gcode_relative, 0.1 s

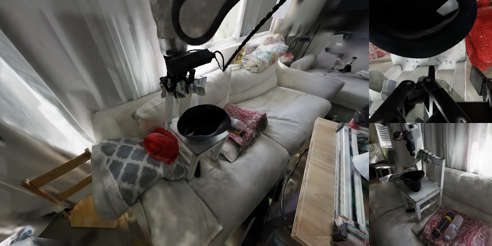R 668 179 491, 6 -13 -99, 37 92 -10, 48. Camera 325 511 757, 52 -52 -68, -74 -67 -6

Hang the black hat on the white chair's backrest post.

G91 G1 X-22.4 Y-3.2 Z1.9 A3.6 B-0.7 C-0.5 S47.9
